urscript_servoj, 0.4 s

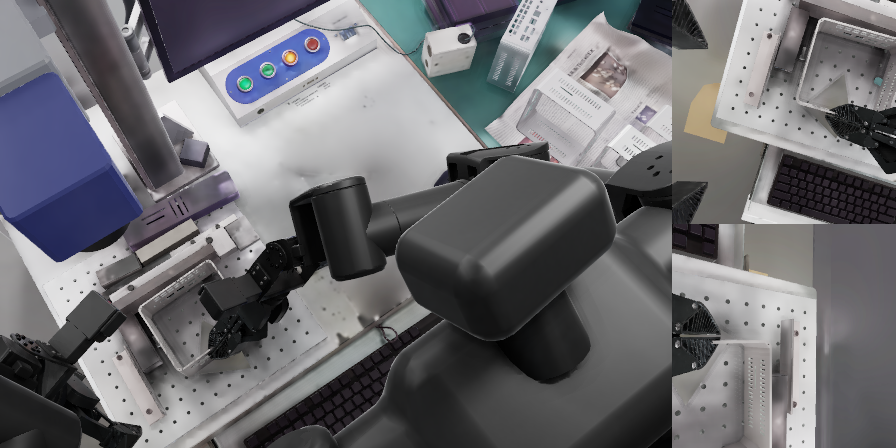R joints -37 -8 69 -104 -12 62 31, 292 236 59, -4 67 -75, 100 3 -2, 3. L joints 147 75 137 -136 31 47 -62, 263 389 189, -10 -16 -98, -94 -30 14, 108. Camera 3 209 1117, 31 -21 -93, -57 -82 0
servoj([-0.6428, -0.1380, 1.1992, -1.8232, -0.2156, 1.0739, 0.5360]) # right
rq_move(248) # right
servoj([2.5626, 1.3007, 2.3959, -2.3681, 0.5485, 0.8183, -1.0865]) # left
rq_move(0) # left

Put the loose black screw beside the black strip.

servoj([-0.6346, -0.2160, 1.1580, -1.9737, -0.2451, 1.1312, 0.5448]) # right
rq_move(255) # right
